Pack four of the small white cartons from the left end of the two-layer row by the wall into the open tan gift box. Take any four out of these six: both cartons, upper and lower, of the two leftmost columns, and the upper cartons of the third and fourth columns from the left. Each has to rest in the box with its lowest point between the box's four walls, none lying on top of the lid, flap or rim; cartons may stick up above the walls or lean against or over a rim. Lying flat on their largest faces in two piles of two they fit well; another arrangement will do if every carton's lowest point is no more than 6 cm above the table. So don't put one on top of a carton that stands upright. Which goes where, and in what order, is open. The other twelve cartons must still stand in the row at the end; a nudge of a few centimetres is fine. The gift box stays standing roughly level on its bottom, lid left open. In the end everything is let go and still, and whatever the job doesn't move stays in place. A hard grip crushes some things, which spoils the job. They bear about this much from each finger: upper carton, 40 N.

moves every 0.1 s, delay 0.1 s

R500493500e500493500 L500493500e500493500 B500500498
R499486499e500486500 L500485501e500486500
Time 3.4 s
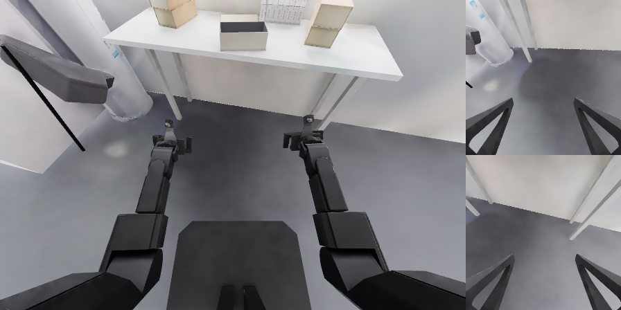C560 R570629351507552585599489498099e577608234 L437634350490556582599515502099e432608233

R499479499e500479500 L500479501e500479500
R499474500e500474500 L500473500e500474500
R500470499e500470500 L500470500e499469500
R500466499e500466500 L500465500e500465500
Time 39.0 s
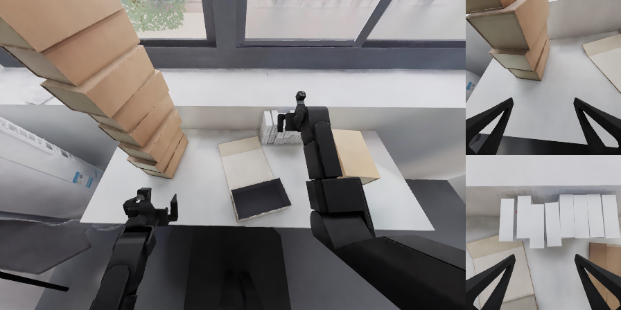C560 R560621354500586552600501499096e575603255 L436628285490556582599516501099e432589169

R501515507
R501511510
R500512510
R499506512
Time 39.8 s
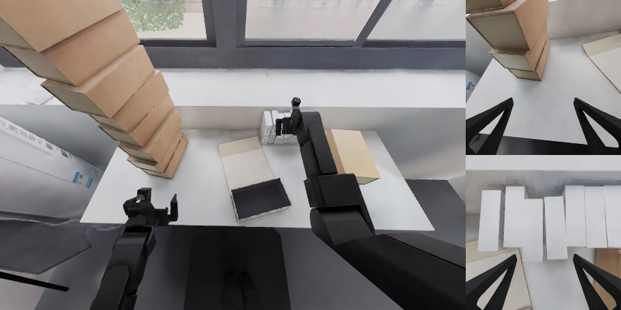C560 R560630357500587550600500500092e575603257 L436628285490556582599516501099e432589169

R498500513
R497500511
R497499508499500501495
R497498506499500501495
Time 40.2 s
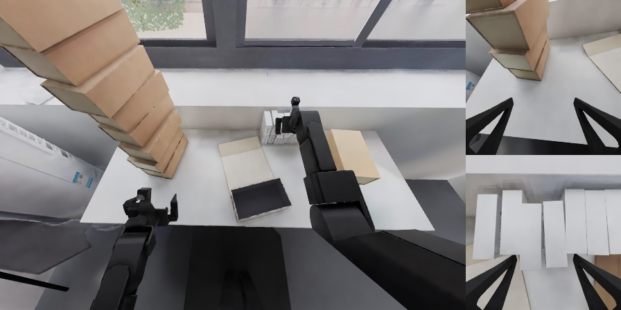C560 R561631360501587550600500500091e575602259 L436628285490556582599516501099e432589169

R497497506500500501490
R497497506500500501490
R498497505500500500490
R498497504500500500490
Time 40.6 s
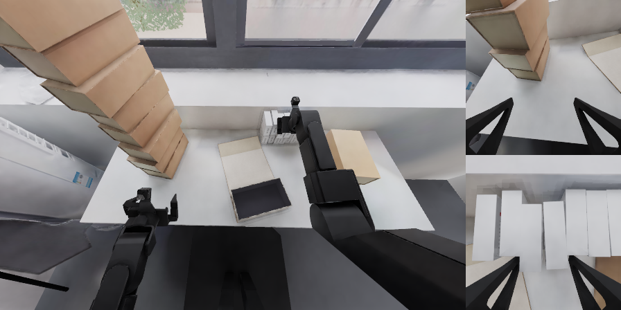C560 R561631360500587550600500500076e575602260 L436628285490556582599516501099e432589169

R498498502500500500490
R498499502500500500490
R498499501500500500490
R499499500500500500490
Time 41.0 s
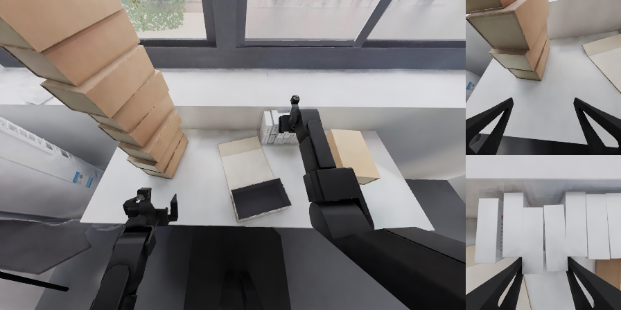C560 R560631361500587550600500500060e574601261 L436628285490556582599516501099e432589169

R500499500500500500490
R500499500500500500491
R500499500500500500492
R500499500500500500493
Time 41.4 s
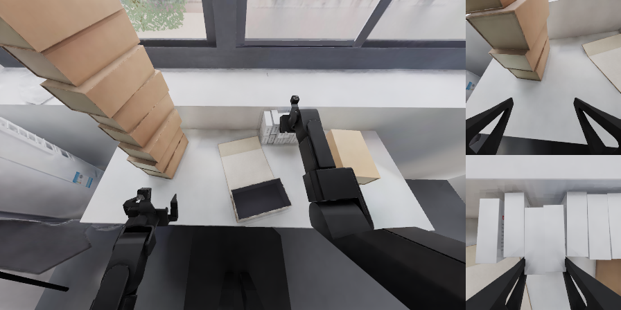C560 R560631361500587550600500500051e574601261 L436628285490556582599516501099e432589169

R500499500500500500495
R500499500500500500505
hold
hold
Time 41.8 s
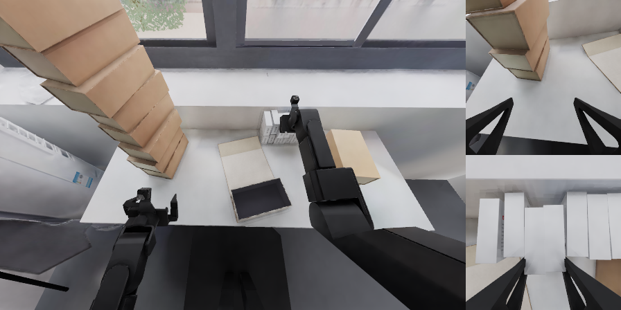C560 R560631361500587550600500500050e574601261 L436628285490556582599516501099e432589169

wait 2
R500494496
R501490492501500500500
R502486482
R503483472
R505487462
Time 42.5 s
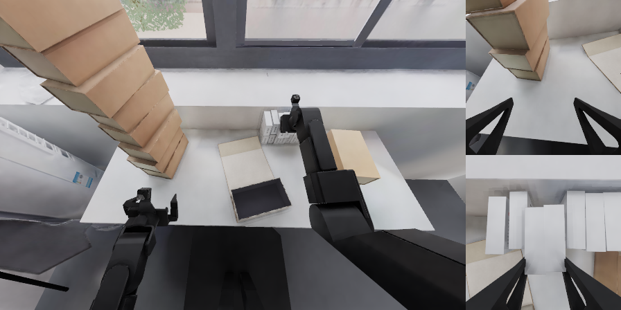C560 R559628357499587549600501501050e574602258 L436628285490556582599516501099e432589169

R507487459
R509488454
R509488451503501499500
R505489447503499499500
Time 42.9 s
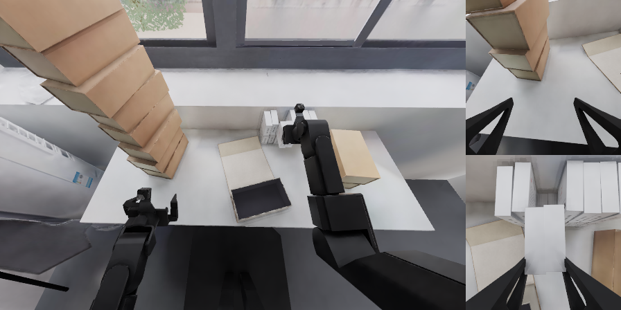C560 R559626341498588548600501501050e575607244 L436628285490556582599516501099e432589169

R501489447503498499500
R496488448502497499500
R492487449502496499500e511497454
R488487450503494499500e512495454
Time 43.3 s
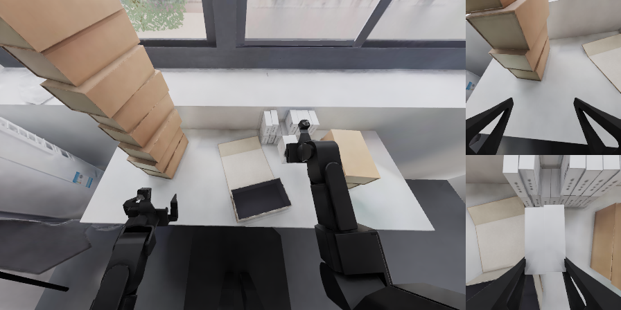C560 R557624321497588548600502503050e576609225 L436628285490556582599516501099e432589169

R484489448503492498500
R482492448502492499500
R480492449501492500500
R481495452502492499500
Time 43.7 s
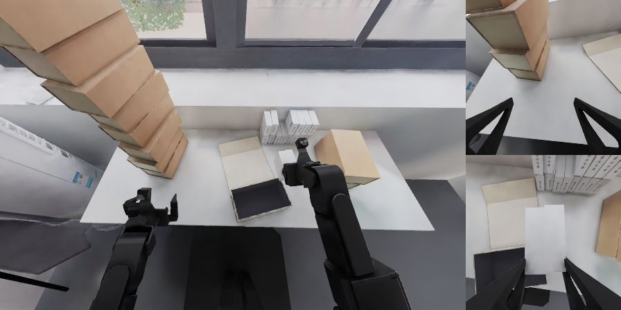C560 R550623302493587548599501512050e577607208 L436628285490556582599516501099e432589169

R480497453502491500500
R483504458500493500500
R489507467501495499500
R494508480501496500500
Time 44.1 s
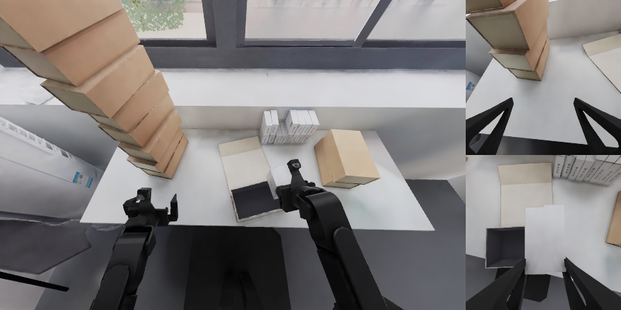C560 R542626287489587549598501521050e577603193 L436628285490556582599516501099e432589169

R498508486
R502505493
R502505492
R502503492
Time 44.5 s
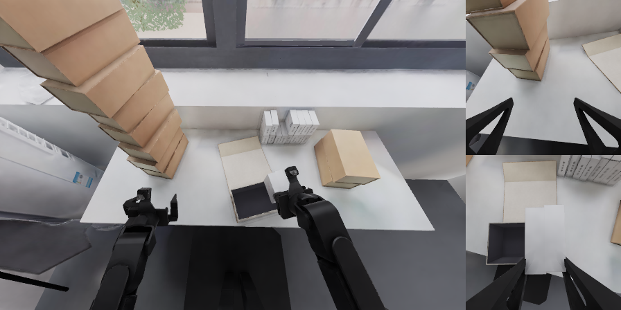C560 R541627284488585550597501523050e578601189 L436628285490556582599516501099e432589169

R502503492
R502503492
R502502493
R501501495
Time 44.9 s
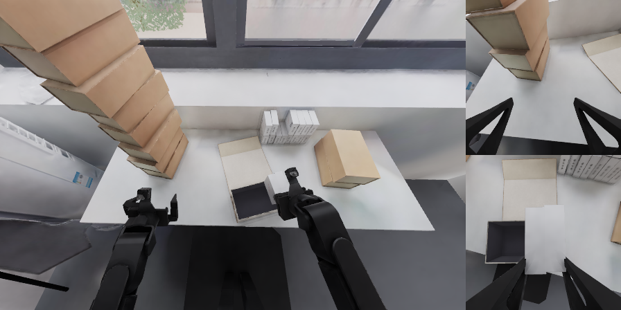C560 R541628283488586550597500523050e578601189 L436628285490556582599516501099e432589169

R500499498
hold
hold
hold
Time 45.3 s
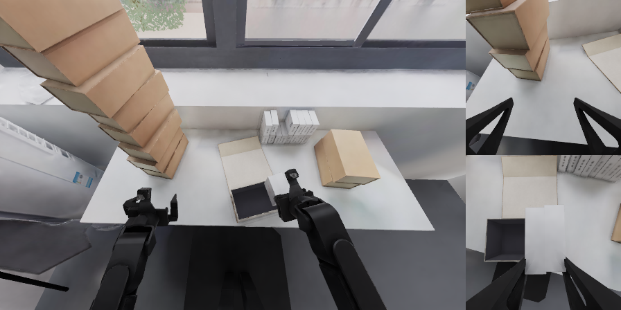C560 R541628283488586549597500524050e579600188 L436628285490556582599516501099e432589169

hold
R499502498
R498506497499499500500
R499511497
R501515499
R501523498
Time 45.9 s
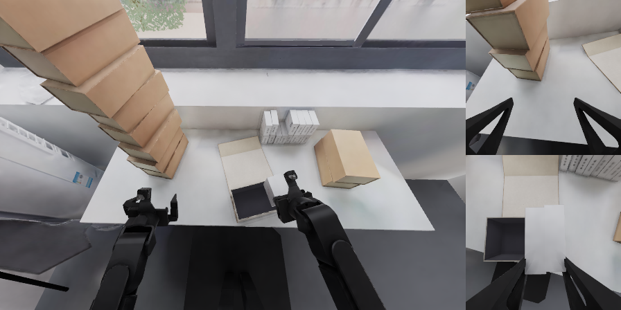C560 R541630282487586550597500525050e579600187 L436628285490556582599516501099e432589169

R500528498
R500521497
R500519497
R499517499
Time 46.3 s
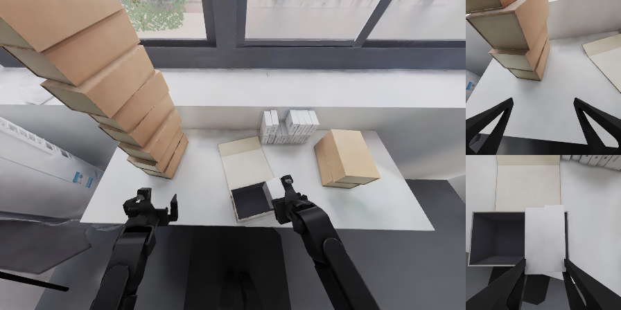C560 R541638282488586549597500525050e579600187 L436628285490556582599516501099e432589169

R500520498
R499516498
R499512499
R499510500
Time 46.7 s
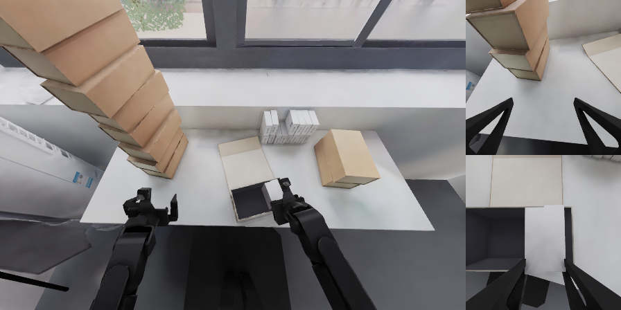C560 R541644282488586549597500525050e579600187 L436628285490556582599516501099e432589169

R499509501
R499509501
R498508502
R498508502
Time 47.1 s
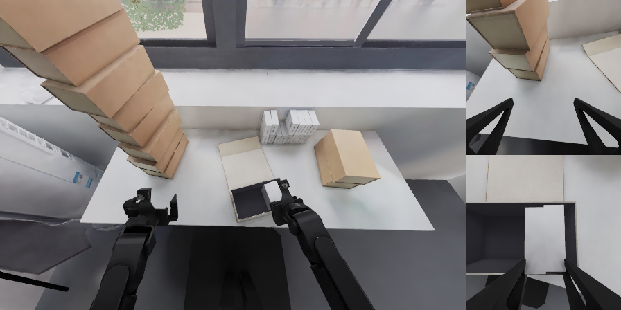C560 R542647281488587548597500525050e579600187 L436628285490556582599516501099e432589169

R498505502
R498502502
R498502502
R498502503
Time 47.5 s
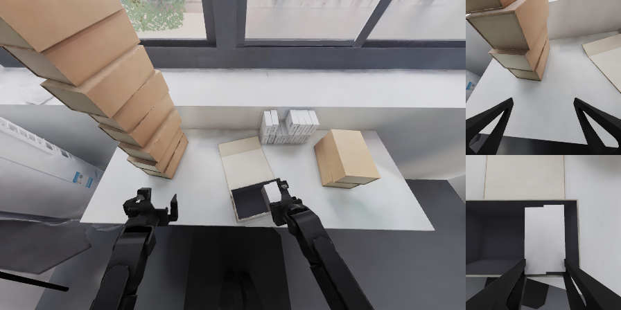C560 R541648281488587548597500525050e579600187 L436628285490556582599516501099e432589169

R498502503
R499502502
R500502502
R500501501
hold
R499501501500500500524
R499501501500500500524
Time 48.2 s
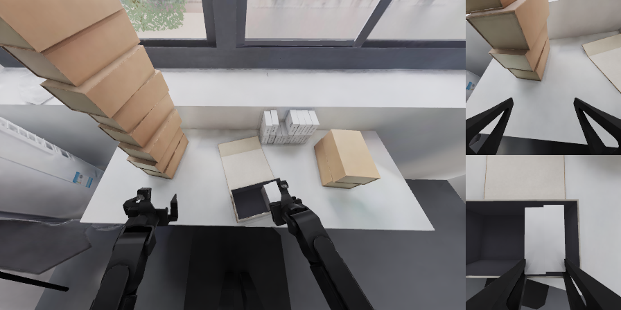C560 R541648282488587549597500525055e579600187 L436628285490556582599516501099e432589169

R500501501500500500515
R499500500
hold
hold
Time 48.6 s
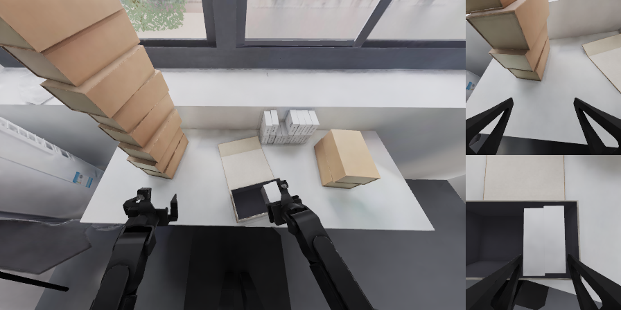C560 R541649282488586549597500525073e579600188 L436628285490556582599516501099e432589169

hold
R499498502
R498496504
R498490507
R497484511
R496475514
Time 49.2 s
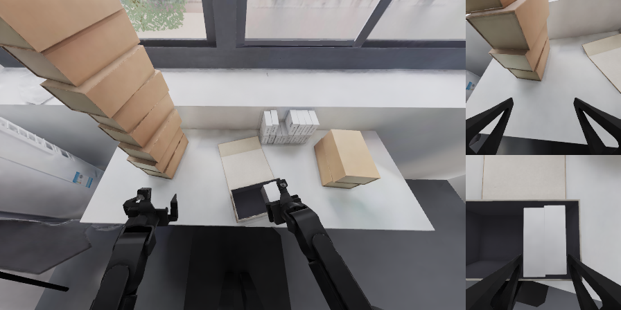C560 R541649282488588546597500525073e579601189 L436628285490556582599516501099e432589169

R496466516504500501500
R496457522505501501527
R496453527506502501527
R496450540507504502515
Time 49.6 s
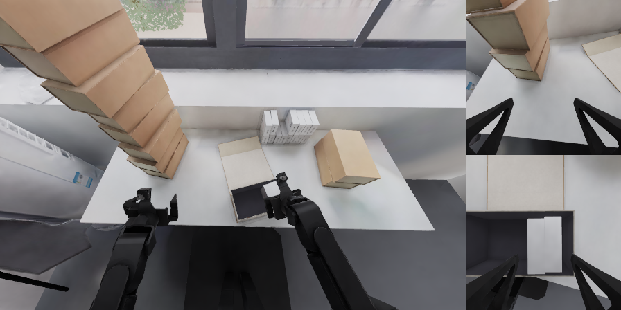C560 R540642286489590543597500524092e577603194 L436628285490556582599516501099e432589169

R499451546507506501500
R502455554507507500500
R504461553506508500500
R507469554505509500500
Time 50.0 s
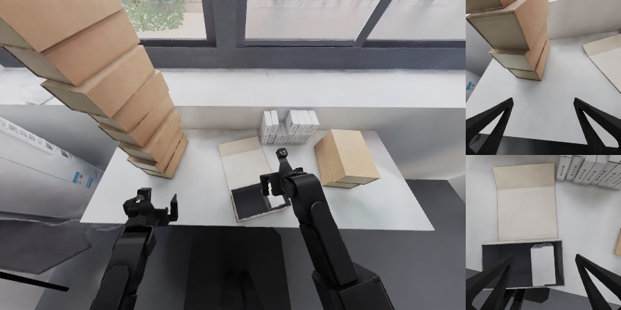C560 R539628302491588546598500518100e572608209 L436628285490556582599516501099e432589169

R507479552503508500500
R509485553502508499500
R510488553502508499500
R508491553501508500500
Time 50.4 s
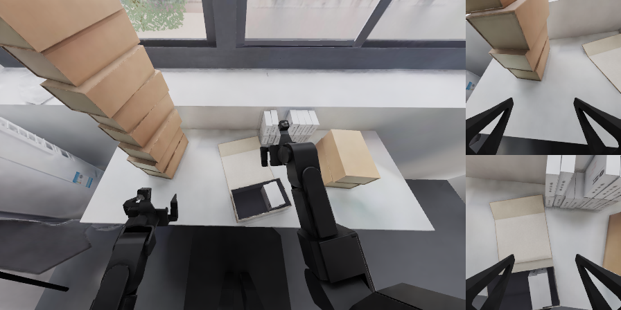C560 R540621323496587549600500508100e566610230 L436628285490556582599516501099e432589169

R508494552500507500500
R508497552501506500500e500489548
R508499552501506499500e502486546
R507503544500503499500
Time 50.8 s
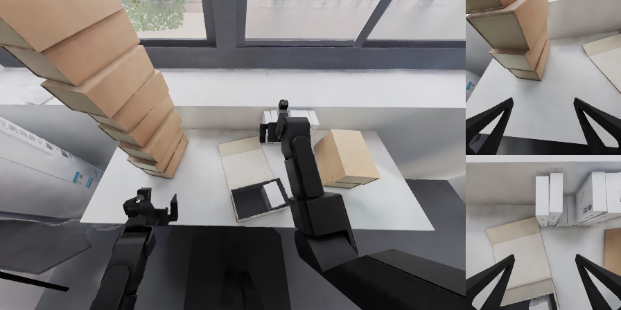C560 R542619343500587550600501499100e564607249 L436628285490556582599516501099e432589169

R506503538
R506504527
R506502521
R505498511
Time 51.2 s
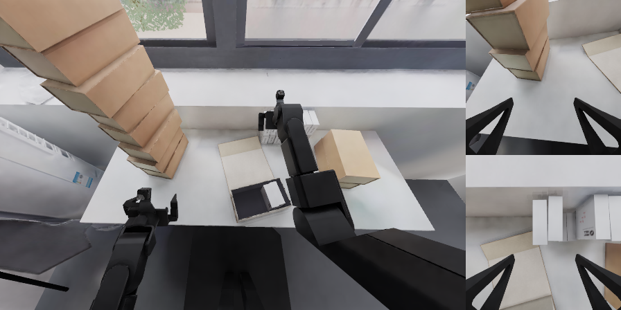C560 R543622357501587549600500498100e564603261 L436628285490556582599516501099e432589169

R504496505e505496505
R504494503e505497503
R505493503
R507493503
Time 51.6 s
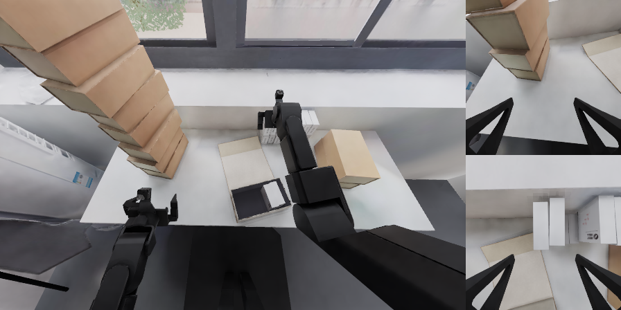C560 R542623358500587548600501498100e564602263 L436628285490556582599516501099e432589169

R507493503
R506493503
R503494502
R501495501
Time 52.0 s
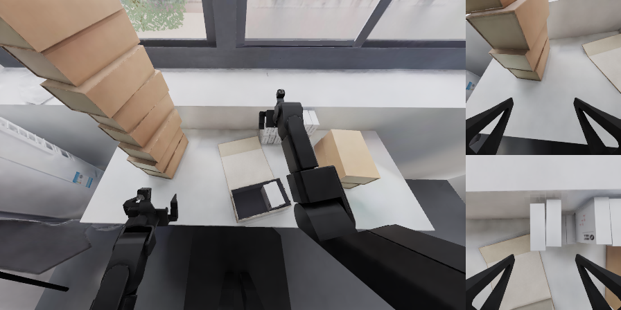C560 R544622359501587549600500497100e565602263 L436628285490556582599516501099e432589169

R501496500
R500496500
R500497500
hold
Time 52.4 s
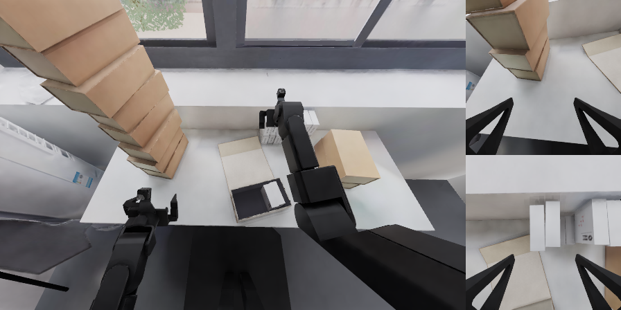C560 R544621359501587550600500497100e565602263 L436628285490556582599516501099e432589169

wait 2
R501502508
R501504517
R501512523
R501520521497500500500
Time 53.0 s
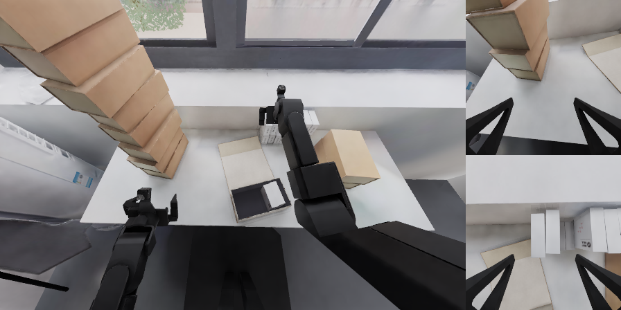C560 R544620364501585553600500498100e565601266 L436628285490556582599516501099e432589169

R500522511495500500500
R500521508496501500500
R499517509e503492511
R498516507496500501500e503492511
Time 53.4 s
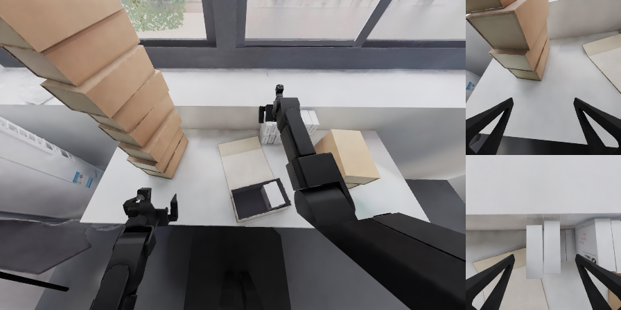C560 R545625370501585552600501497100e565598271 L436628285490556582599516501099e432589169

R500514506497499498500
R502514505
R500513501
R499511501
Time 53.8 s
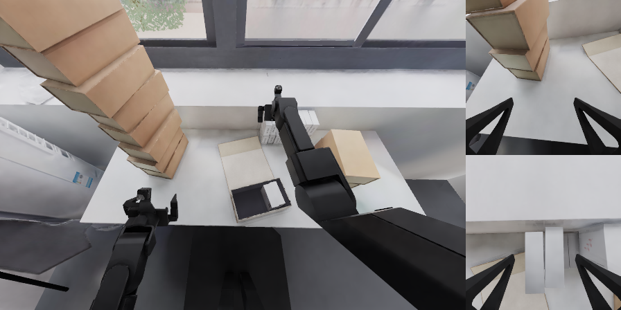C560 R545628373501586552600500497100e565596274 L436628285490556582599516501099e432589169

R498510502
R498512503
R497512502e503495506
R498510499497500500495e503496504
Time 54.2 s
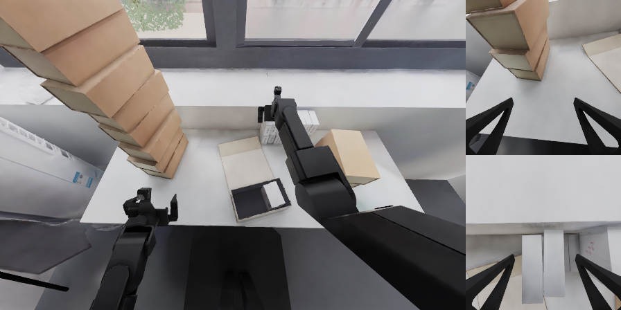C560 R545630374501586552600501497100e565595275 L436628285490556582599516501099e432589169

R501506499498499498495
R502505499498500499490
R502505499498500499490
R502505499498500499490
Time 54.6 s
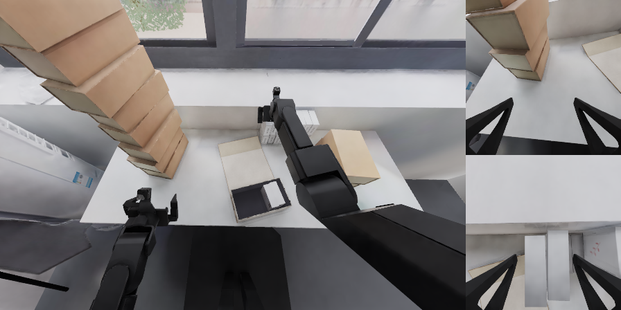C560 R544631375500586551600501497088e566595275 L436628285490556582599516501099e432589169

R501504499499500499490
R501502499499500500490
R500501499500500500490
R501500500500500500490
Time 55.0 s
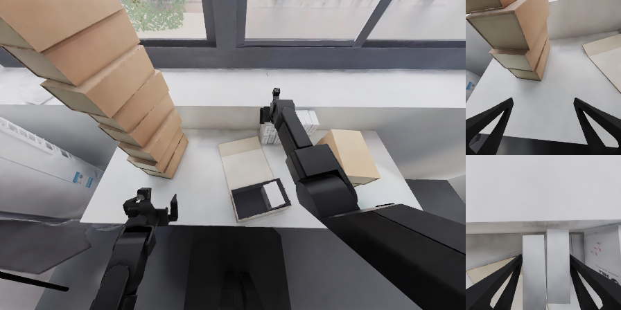C560 R544632374501587550600501497071e566595276 L436628285490556582599516501099e432589169

R500501499500500500490
R500500499500500500490
R500500499500500500490
R500500499500500500490
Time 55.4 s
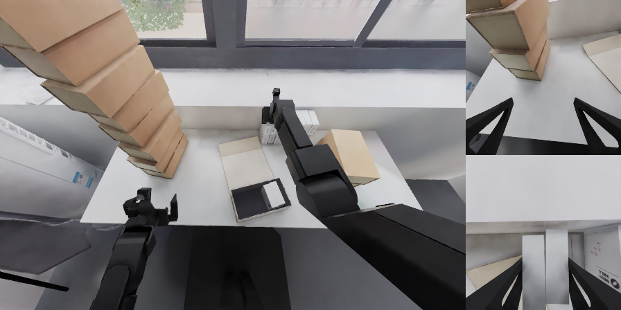C560 R544632374501587550600501497055e566595276 L436628285490556582599516501099e432589169

R500500499500500500492
R500500499500500500495
R500500499500500500495
R500500500500500500505
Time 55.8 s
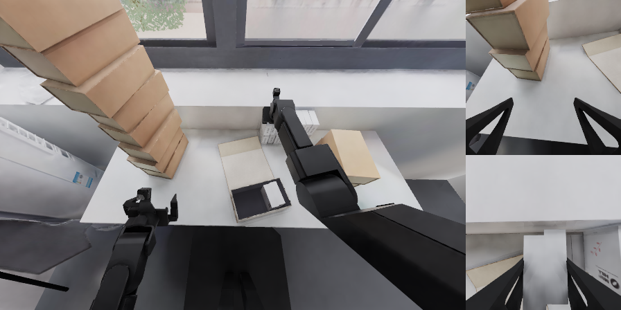C560 R544632374501587550600501497052e566595276 L436628285490556582599516501099e432589169

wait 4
R499493496
R498487492
R493481481
R489479472
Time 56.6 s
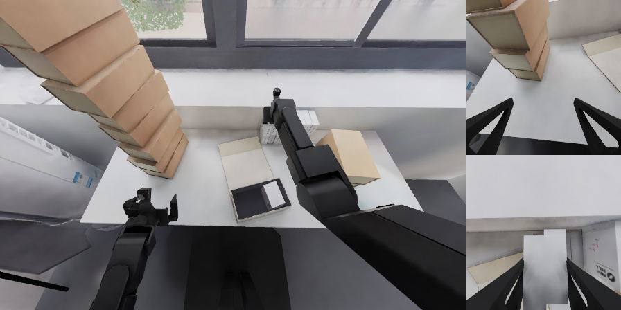C560 R544630372502588548600500496052e566596274 L436628285490556582599516501099e432589169

R483481460503498501500
R481482453503498501500
R479483449504498501500
R478484449504499501500
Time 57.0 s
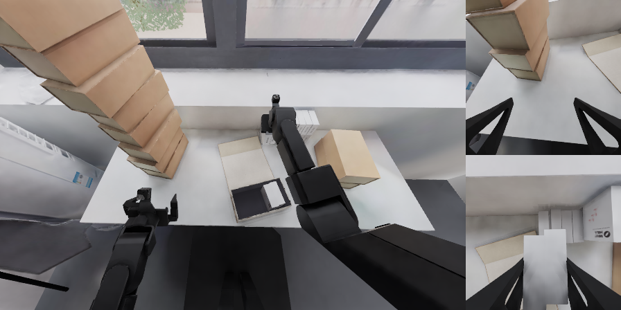C560 R540627355503588547600499497052e566602262 L436628285490556582599516501099e432589169

R476484449503499502500e499512463
R473485449503498503500e498511463
R475485449504497501500
R479488447503498502500
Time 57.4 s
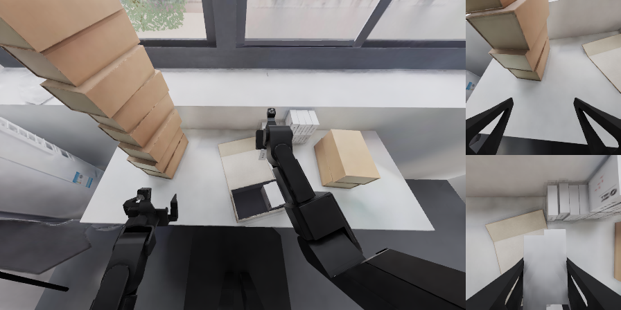C560 R533625335503588548600498497052e565608246 L436628285490556582599516501099e432589169

R476490446502498503500
R475489446502499504500
R473490446501498504500
R474491446501498504500
